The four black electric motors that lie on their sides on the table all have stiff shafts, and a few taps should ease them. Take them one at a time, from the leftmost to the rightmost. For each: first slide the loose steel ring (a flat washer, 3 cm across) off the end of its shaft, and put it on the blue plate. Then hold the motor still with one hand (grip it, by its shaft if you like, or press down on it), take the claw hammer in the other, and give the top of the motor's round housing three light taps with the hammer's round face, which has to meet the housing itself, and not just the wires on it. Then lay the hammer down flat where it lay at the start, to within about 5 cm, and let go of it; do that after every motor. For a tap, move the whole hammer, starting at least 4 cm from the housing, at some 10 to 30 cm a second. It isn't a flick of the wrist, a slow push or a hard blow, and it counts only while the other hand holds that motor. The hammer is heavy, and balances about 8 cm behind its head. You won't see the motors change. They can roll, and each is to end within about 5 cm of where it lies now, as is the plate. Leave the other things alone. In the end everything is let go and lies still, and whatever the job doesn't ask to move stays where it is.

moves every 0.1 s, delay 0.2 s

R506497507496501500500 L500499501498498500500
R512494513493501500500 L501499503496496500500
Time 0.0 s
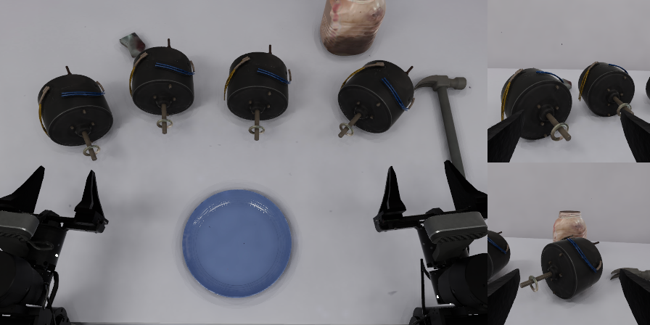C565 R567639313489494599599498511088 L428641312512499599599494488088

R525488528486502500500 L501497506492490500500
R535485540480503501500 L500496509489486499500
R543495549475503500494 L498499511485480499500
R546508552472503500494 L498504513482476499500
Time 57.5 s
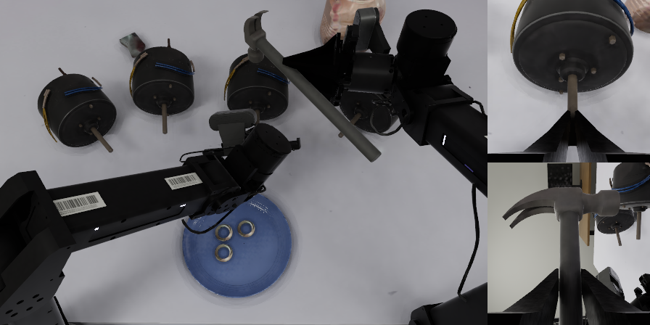C565 R514615344401507514506600499020 L505661342517556581597475497008

R502543502
R502549502
R502548501
R500512501
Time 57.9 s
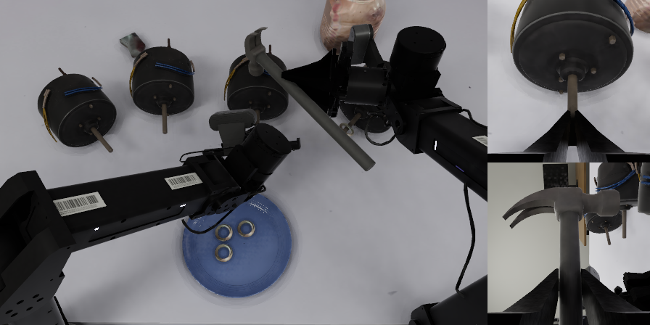C565 R515626344401508515507600496020 L505661342517556581597475497008

R499482502
R498467503496502500490
R497458501
R497468500
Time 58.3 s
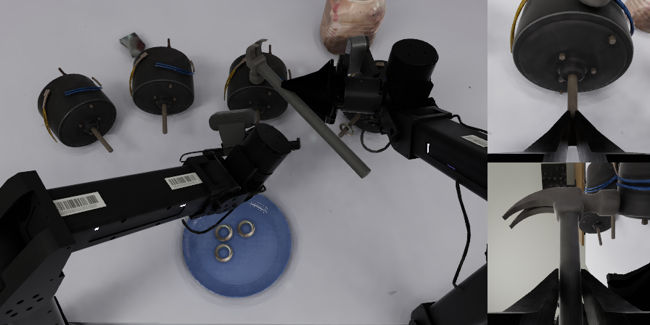C565 R515628344401507515507600498020 L505661342517556581597475497008

R498481500497501500490
R499495501496501499490
R499500502497501499490
R500502502
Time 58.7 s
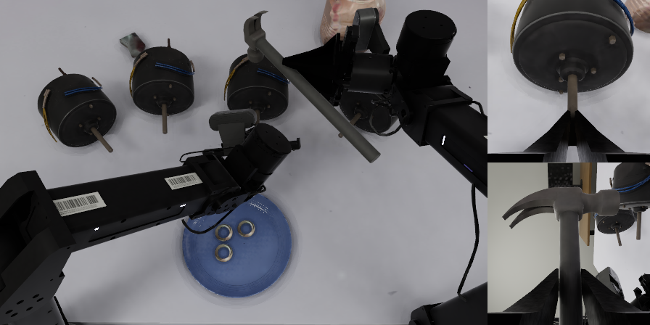C565 R514616344401506514506600499020 L505661342517556581597475497008

R500501502
hold
hold
hold
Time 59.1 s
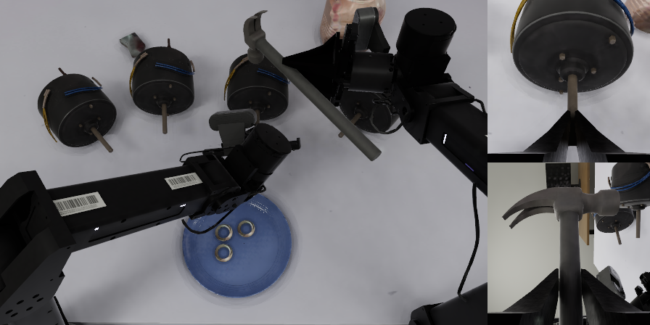C565 R514616344401507514507600497020 L505661342517556581597475497008

hold
hold
hold
R507500501501502497490 L500500500500500500528
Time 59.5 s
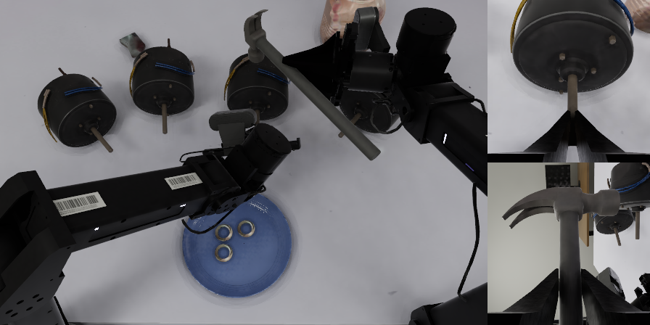C565 R514616344401507515507600497020 L505661342517556581597475497008

R514499502502503494490 L500500500500500500528
R535498506504506485490 L499494493501501500522
R550497508507508478490 L500485487502501500505
R565500506508509471490 L504477479503504500500
R570503503508508469490 L508474475503507502500
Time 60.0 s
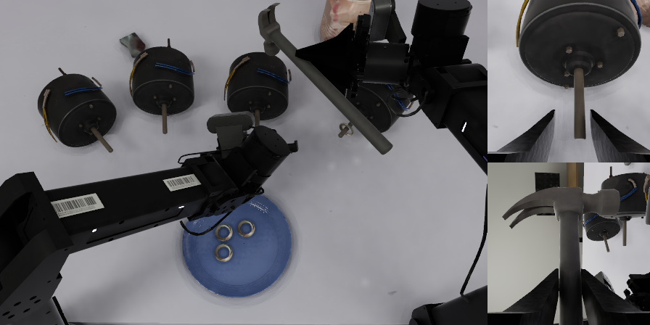C565 R522613347404518522519598502020 L504661340516557580597476498035

R571509502507507468490 L527473477505516505500
R570512502507508469490 L544472480508524508500
R568518504507507470490 L559481489510531509508
R568523506508507471490 L565492497510534510508
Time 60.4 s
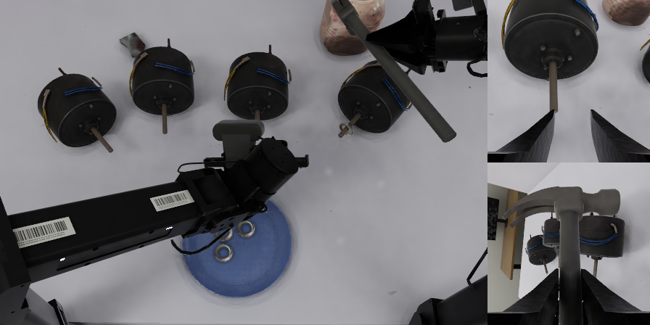C565 R550613353425551541559580508020 L510652332525555580597479485035

R566531508508508472490 L562508508510533510516
R565537509509508473490 L557515514510531509512
R563540510510508473490 L541513514508523506510
R562539511511507473490 L529507510506516503505
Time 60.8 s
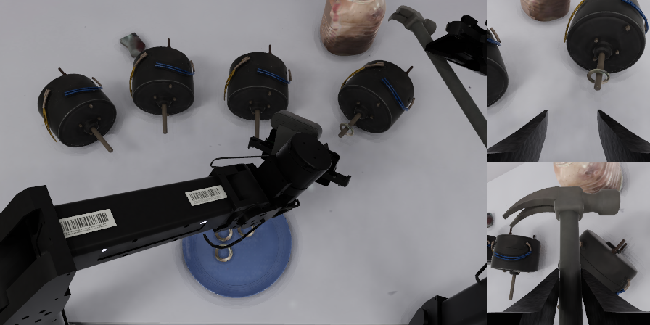C565 R577623356455571555587550506020 L532653331548553570585493447050

R560541512511507473490 L517498505505509500500
R560542513512508473490 L510496502504505499500
R542543509510506479490 L505495502503502499500
R526542507508504484490 L504496502
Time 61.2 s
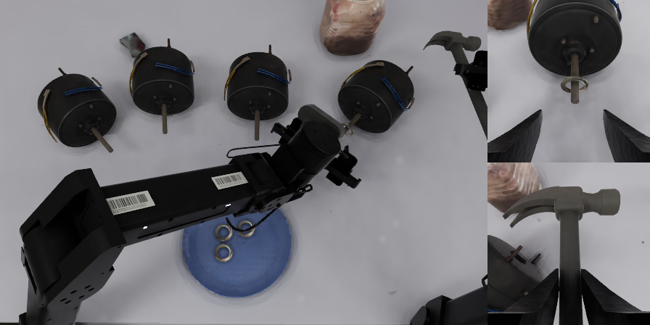C565 R597639359483575564598521501020 L541657334556553563575499434057

R504542504506501492490 L504496501
R493543501505500496490 L504496502
R489541500504500499490 L503497501
R491538500503500500490 L502498501
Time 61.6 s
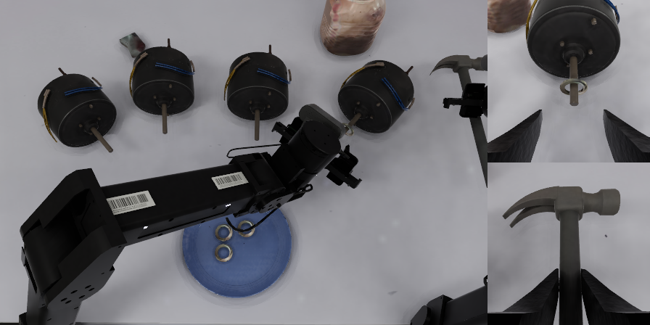C565 R608657359502571570600501496020 L541657335557552563574500433057

R497526502503501499490
R501516503503502499490
R502506504503502499525
R501506501501501500525
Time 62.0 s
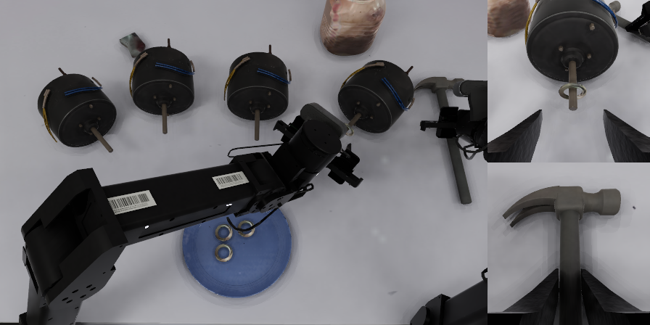C565 R603673358502570571600500498020 L542656335558551564574501433057

R499509496499501502519
R497516490495501503500
R498518489494502503500
R498518489493502503500
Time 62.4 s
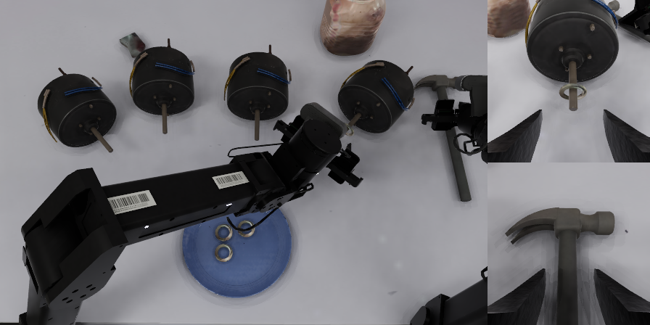C565 R604669362503564577600497499043 L542656335558551564574501433057

R499515491494502502500
R500511493496502502500
R500507496
R500503498
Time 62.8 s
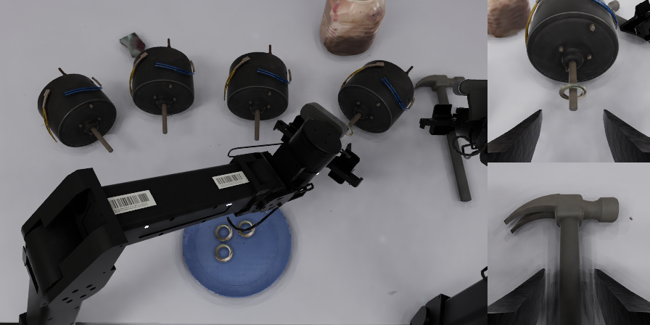C565 R604672360503567574600499498043 L542656335558551564574501433057

hold
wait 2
R500495498 L505504505
R500489496 L510507510
R500478494500500500508 L514511515499500500492
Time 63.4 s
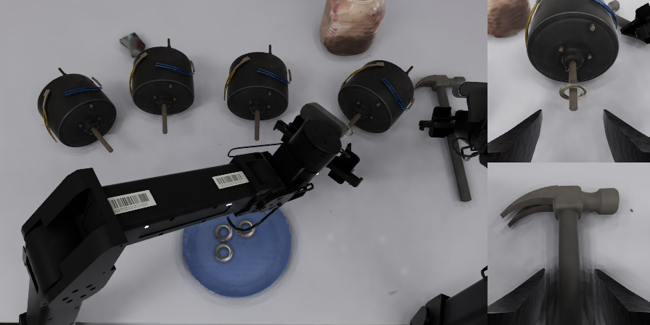C565 R604674359503569573600500496043 L542656336558551564574501433057

R500471492501499499508 L517513518499500500492
R499473493501499499508 L515513516499500501492
R499480494 L512513513
R499489497 L507508506500500501467
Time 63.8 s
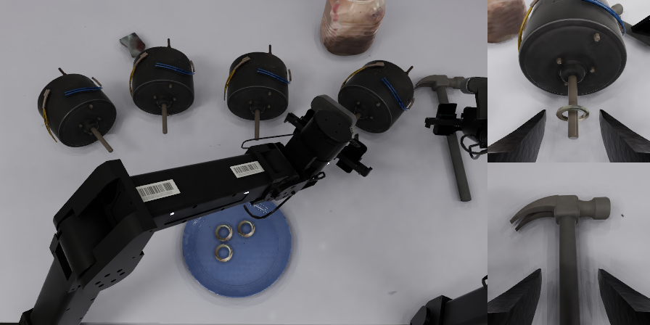C565 R604666356503569573600500496051 L548660342558550564574500433050

R499494500 L502504501500500501468
R499496501 L500501499500500501480
R499495501 L500501499500500501485
R499495502 L496498495500500501485
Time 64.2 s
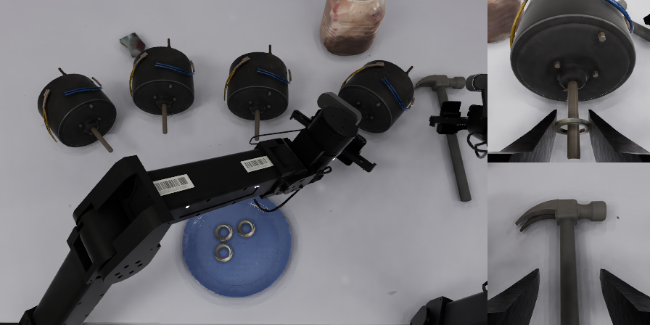C565 R604664355503569572600500496054 L550662344558551564574500433031

R500495502 L491496491499500501485
R500496501 L482495482
R500498500 L476495475
L473492465497499503490
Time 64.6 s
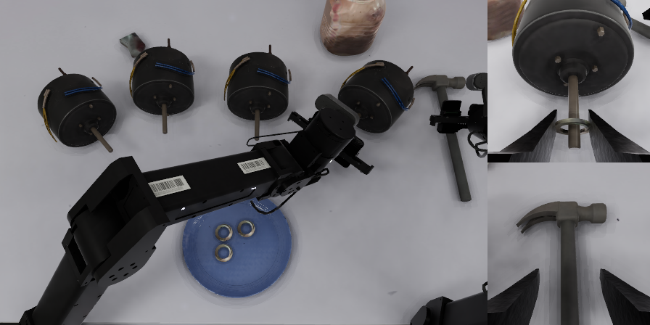C565 R604663355503569572600499496054 L548662342557552563574500433031

L473487459493499506490
L468483449488499511490
L462486441484499515490
L455492436481498518490
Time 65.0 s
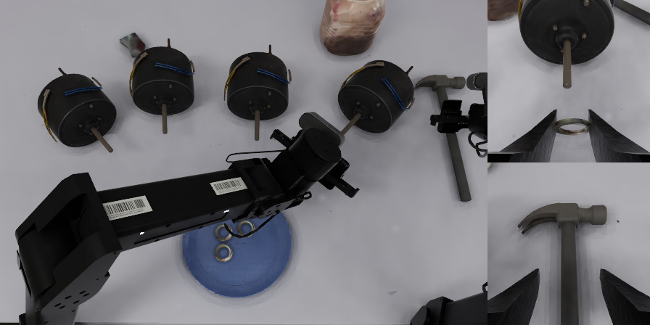C565 R604662355503569573600499497054 L539658328555559560573501432031

L451497436479498520490
L446508442477498523490
L442516446475499525490
L443525455475499524490
